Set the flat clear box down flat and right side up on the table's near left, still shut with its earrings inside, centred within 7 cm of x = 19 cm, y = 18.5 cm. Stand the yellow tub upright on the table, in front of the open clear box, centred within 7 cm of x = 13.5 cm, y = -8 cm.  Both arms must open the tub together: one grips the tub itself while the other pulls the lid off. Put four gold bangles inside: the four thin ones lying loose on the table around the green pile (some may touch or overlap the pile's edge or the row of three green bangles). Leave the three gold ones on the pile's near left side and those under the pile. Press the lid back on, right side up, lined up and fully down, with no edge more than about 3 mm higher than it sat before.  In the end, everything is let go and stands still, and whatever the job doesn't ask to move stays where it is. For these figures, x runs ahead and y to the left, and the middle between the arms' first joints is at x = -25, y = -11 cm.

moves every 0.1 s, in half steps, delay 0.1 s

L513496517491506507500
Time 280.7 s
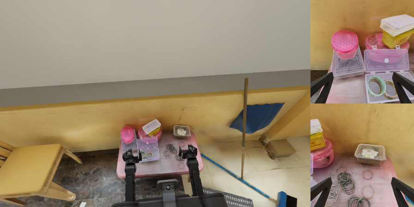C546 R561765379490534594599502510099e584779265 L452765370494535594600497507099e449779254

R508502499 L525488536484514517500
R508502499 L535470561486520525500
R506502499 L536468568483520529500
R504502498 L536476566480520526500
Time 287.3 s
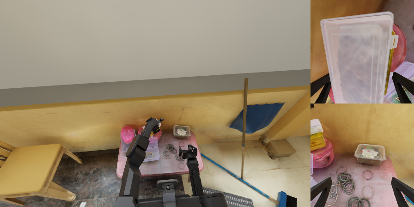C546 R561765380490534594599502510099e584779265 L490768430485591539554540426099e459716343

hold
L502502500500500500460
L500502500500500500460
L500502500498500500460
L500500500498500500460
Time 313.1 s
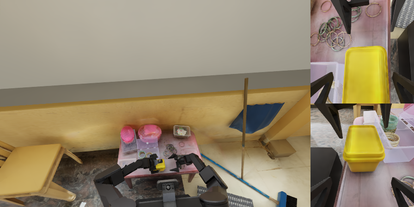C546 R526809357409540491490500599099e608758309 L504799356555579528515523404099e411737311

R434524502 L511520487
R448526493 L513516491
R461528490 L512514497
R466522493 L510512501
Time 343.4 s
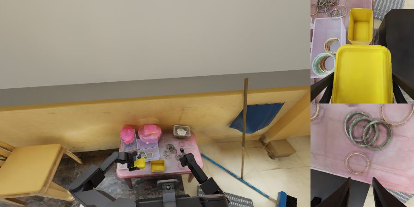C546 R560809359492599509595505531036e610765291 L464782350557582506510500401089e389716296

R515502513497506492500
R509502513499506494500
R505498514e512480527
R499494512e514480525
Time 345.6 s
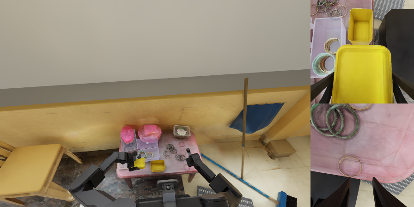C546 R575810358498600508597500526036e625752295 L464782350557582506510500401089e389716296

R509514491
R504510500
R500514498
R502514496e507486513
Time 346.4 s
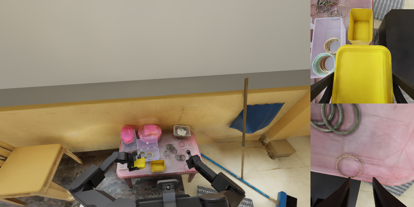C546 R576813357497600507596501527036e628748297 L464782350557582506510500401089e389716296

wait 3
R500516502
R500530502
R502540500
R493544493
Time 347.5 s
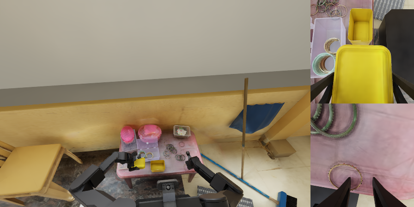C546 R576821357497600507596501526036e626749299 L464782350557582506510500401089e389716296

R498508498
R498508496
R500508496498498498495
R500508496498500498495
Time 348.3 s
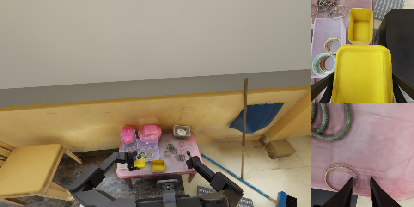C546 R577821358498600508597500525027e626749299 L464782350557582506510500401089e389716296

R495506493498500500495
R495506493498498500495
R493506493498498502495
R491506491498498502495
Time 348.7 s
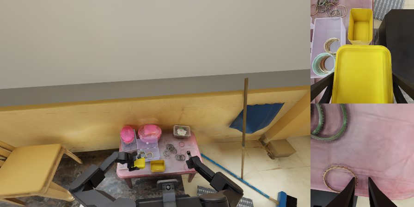C546 R578821358499600507597499525021e626749299 L464782350557582506510500401089e389716296

R491506491498498502495
R489506491498498502495
R489506491498498502495
R489506491498498502495
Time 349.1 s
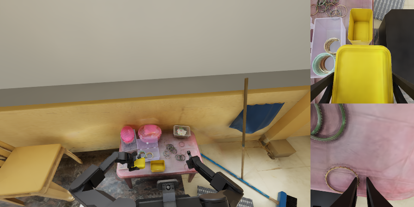C546 R578821359499600508597499525014e626749299 L464782350557582506510500401089e389716296

R489506491498498502495
R489506491498498502495
R489504493500498502495
R489504493
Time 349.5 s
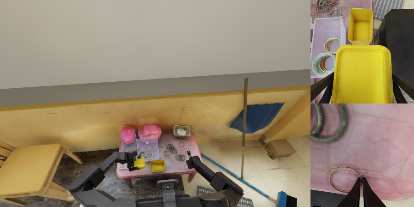C546 R578821359499600508597499525004e626749300 L464782350557582506510500401089e389716296

R489504493
R489504493
R489504493
R488484499
R488466505
R492444501
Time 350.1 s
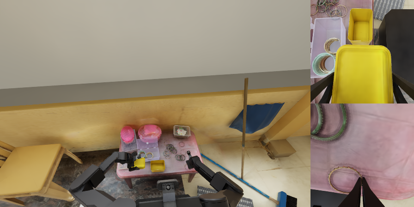C546 R577821358499600506597499525002e627749300 L464782350557582506510500401089e389716296

R500424504
R507438511506500501500
R513462517508500499500e519474510
R513480517e511482509
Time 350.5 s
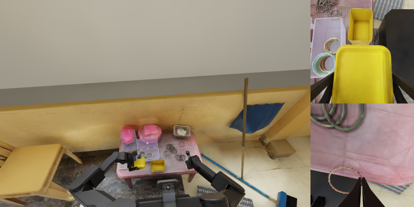C546 R574814355497600504596501527002e628747300 L464782350557582506510500401089e389716296

R515480513
R513484511
R513484511
R511486511
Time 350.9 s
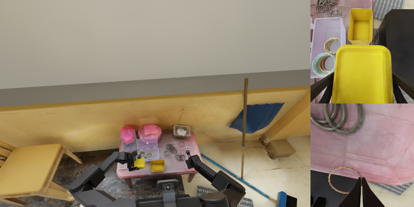C546 R575813356497600505596501527002e629746300 L464782350557582506510500401089e389716296

R505490509
R501494506
R502498504
R504498502
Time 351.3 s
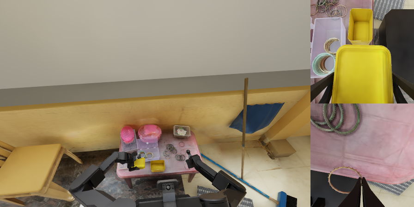C546 R575812357498600506596500527002e629745300 L464782350557582506510500401089e389716296

hold
hold
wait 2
R481484512500502500500
R464468525502504500500
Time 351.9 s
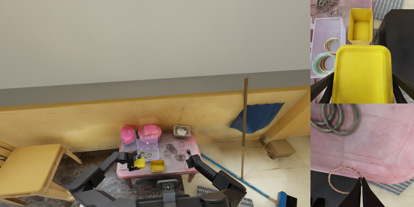C546 R576812357499600506597499526002e629745301 L464782350557582506510500401089e389716296

R429446536506504505500
R401438531505502507500e454498568
R398452515504500504500e454494568
R409464504502498502500
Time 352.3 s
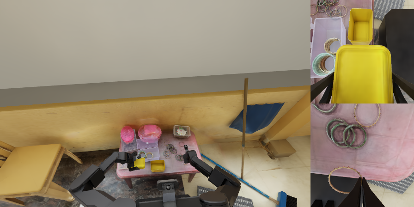C546 R566801364499600510598499520002e623745309 L464782350557582506510500401089e389716296

R416480492502500504500
R413490486502502504500
R411494486e445496553
R407498484502500502500e440490561
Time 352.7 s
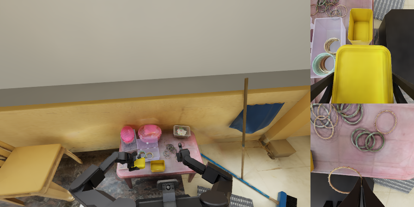C546 R552797364499599512599499515002e614746318 L464782350557582506510500401089e389716296

R413498484502498500500
R411504480502500502500
R414510476500502502500
R417510483500502500500e426496544
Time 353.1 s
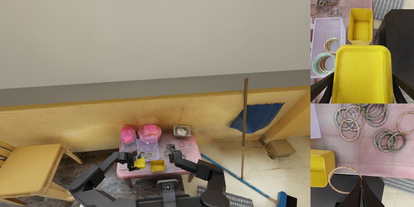C546 R536795361498599514599500513002e603746327 L464782350557582506510500401089e389716296

R421510487502504498500e423486547
R423508489502502496500
R421512483502502498500
R422520479500504498500
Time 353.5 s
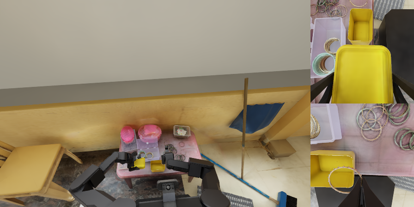C546 R521796359498599517600501509002e589745334 L464782350557582506510500401089e389716296

R429518482e422498519
R451538488498502498500e443508505
R473556492496500498500
R495574491490504497500
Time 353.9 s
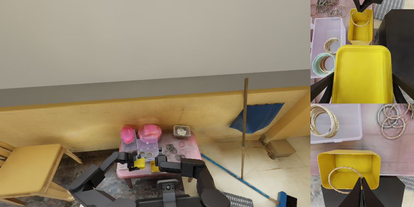C546 R508799357497598519600501508002e576747335 L464782350557582506510500401089e389716296

R504584478484506497500
R502574482486504497500
R497566488488504499500
R497558490490504499500
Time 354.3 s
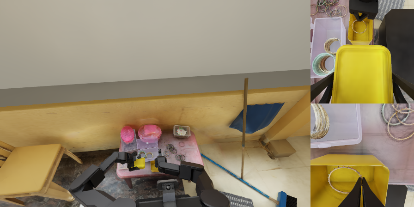C546 R508810358499599516600500508002e575752331 L464782350557582506510500401089e389716296

R499556490488504499500
R499540488490502499500
R499524486492504499500
R498516482494502499518
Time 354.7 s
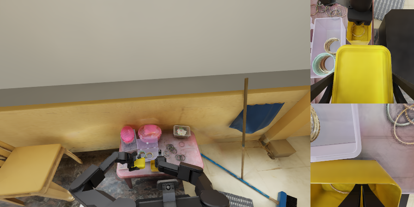C546 R509816359500599514600499507002e573755328 L464782350557582506510500401089e389716296

R496516482494502499518
R496516482494500501514
R496516482494500501500
R497512484
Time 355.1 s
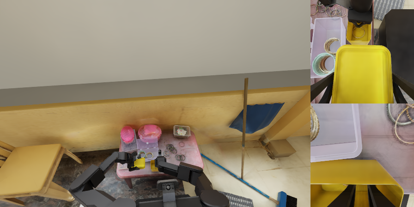C546 R508817358500599513600500507019e573755328 L464782350557582506510500401089e389716296

R499506492
R498502498
R500480502502500500500
R499458508504500500500
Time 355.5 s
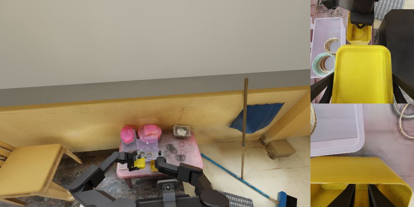C546 R508818357500599510600500506019e573756328 L464782350557582506510500401089e389716296

R497436512510498501500
R496420520516496501500
R502410524516494501500
R504406524516494501500
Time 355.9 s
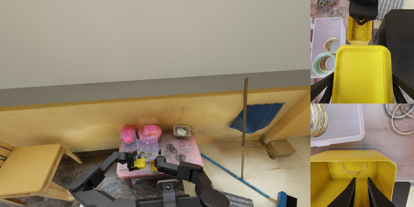C546 R507809356499599511600501504019e573752331 L464782350557582506510500401089e389716296

R509428553518494504505
R513458575518494506505e526464526
R524482572510500503500e525478514
R530482585512502501506
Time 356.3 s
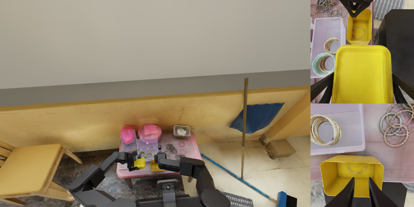C546 R508799363495598518600503508023e576746336 L464782350557582506510500401089e389716296

R527482597514504503505
R530486595512504503500
R532492593510506503500
R532494595512506503500
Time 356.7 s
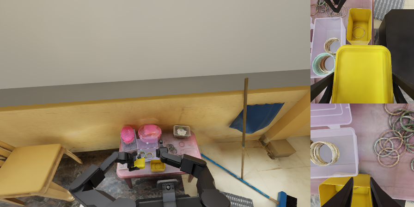C546 R510799377491597524599506510027e579745336 L464782350557582506510500401089e389716296

R532498593510504503500
R530504589508504503506
R528506591510504503506
R528510589508506501500
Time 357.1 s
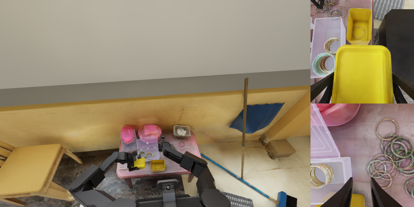C546 R514801392488595529599509510031e579744337 L464782350557582506510500401089e389716296

R521512580508504501500
R515512574508502503500
R519512562504504500500
R519508552504504498500
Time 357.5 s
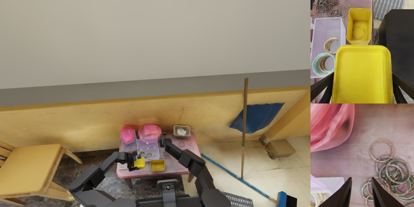C546 R517806405486593533599511510032e576743339 L464782350557582506510500401089e389716296

R512498543
R507494537
R507492535504502502500
R505490533
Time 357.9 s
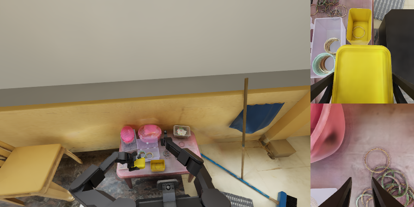C546 R519810410487593534599511509032e573741340 L464782350557582506510500401089e389716296

R507490531
R505488531
R501486530
R501486530506500501500
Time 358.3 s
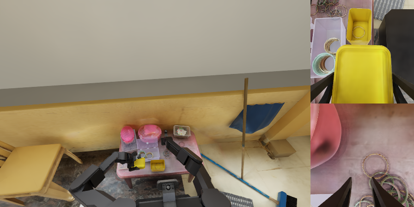C546 R520812413486593534599512509032e571740341 L464782350557582506510500401089e389716296

R502486524
R502484518
R501482516
R498480518
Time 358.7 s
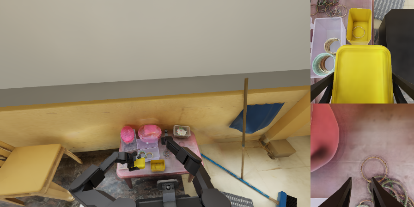C546 R520813414486593535599511509032e570740341 L464782350557582506510500401089e389716296

R496478518
R497478516
R497482514
R497490506
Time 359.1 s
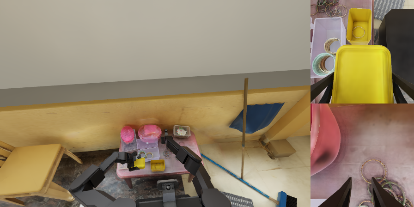C546 R520811416486592536599511509032e570739342 L464782350557582506510500401089e389716296

R498496502
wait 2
R496518500502506500500
R494536499504512500500
R491556491502514500500
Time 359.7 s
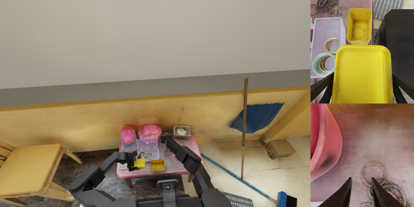C546 R519810418486591539599512508032e568738342 L464782350557582506510500401089e389716296

R497566486500514500500
R510560481494510497500
R516550477492504497500
R516540481494502497500
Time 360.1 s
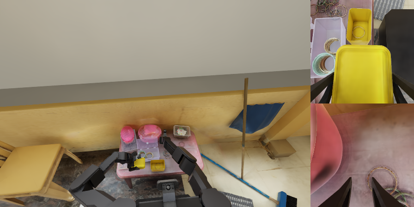C546 R517816419488589543599513502032e561739341 L464782350557582506510500401089e389716296

R512536483
R508532481494502497495
R506524482496502500495
R505522486496500500495
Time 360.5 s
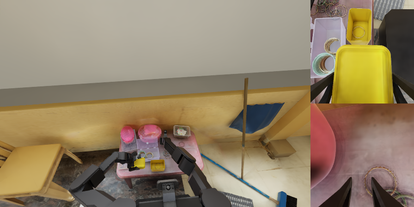C546 R518818418489590542599512501030e560739341 L464782350557582506510500401089e389716296

R505522484496500500495
R507522485496502498495
R505520486498502500495
R503520486498500500495
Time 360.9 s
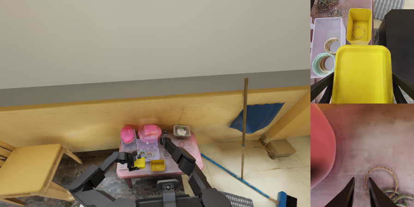C546 R517819418488590542599512501022e560739341 L464782350557582506510500401089e389716296

R503520484496500500495
R505514488496500498495
R504506496498500498495
R500500500500500500495
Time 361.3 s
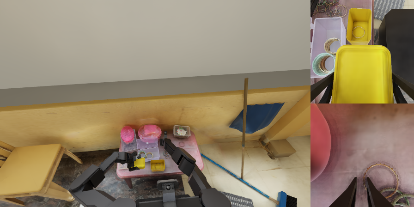C546 R518821416489590541599512501015e560740341 L464782350557582506510500401089e389716296

R500500500500500500495
R498498500500500500495
R498498500500500500495
R498498502502498500495
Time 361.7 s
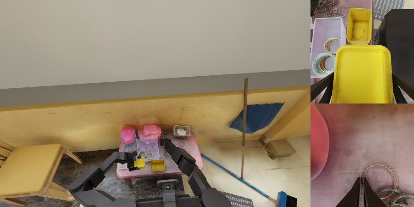C546 R518821416489591541599512500004e560740341 L464782350557582506510500401089e389716296

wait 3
R500500500500500500508
R499480506
R499462514
R495440510
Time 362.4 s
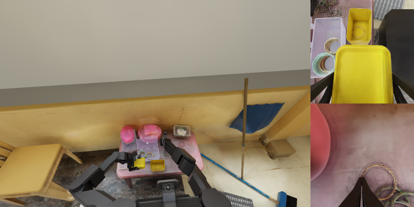C546 R517820416488591540599512500002e561740341 L464782350557582506510500401089e389716296

R506428503
R501444506508496501500
R492478501506494501500
R494502495
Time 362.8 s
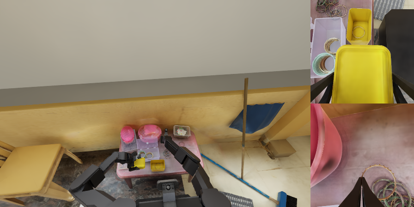C546 R519810417488590541599514499002e568740341 L464782350557582506510500401089e389716296

R496504496
R498500500
hold
hold
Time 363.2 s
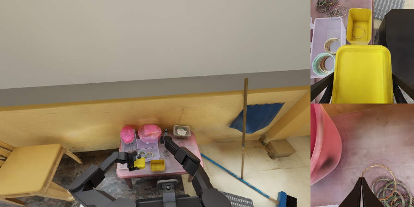C546 R519810417488591541599513500002e568740341 L464782350557582506510500401089e389716296

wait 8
R495482486496500500500
R493464471494500497500
R481442446496496498500
R489434425494496495500
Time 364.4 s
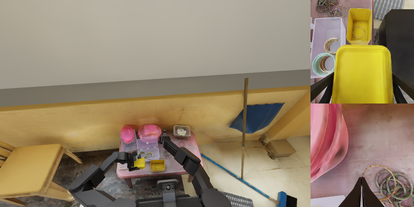C546 R516806412490592537599511499002e569740341 L464782350557582506510500401089e389716296

R481448420494492499500
R470462427496490500500
R478474430496494498500
R489486449
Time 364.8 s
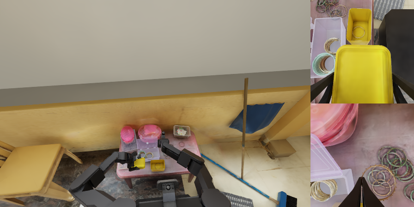C546 R512797397492594533600508501002e575741340 L464782350557582506510500401089e389716296

R491496449496498498500
R489500441492500495500
R480502430492496495500
R482500450494496497500e495512491
